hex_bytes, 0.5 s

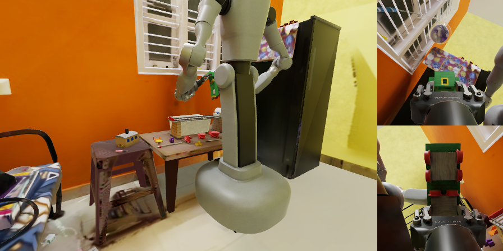R 213 77 1318, -88 -14 -45, -46 50 74, 60. L 154 -38 1359, 65 -39 65, 44 -50 -74, 48. Camera 450, 0 25 97, 100 -1 0

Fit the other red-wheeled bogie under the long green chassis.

7F1800824811897A16CFC7FE807805800800800F7A
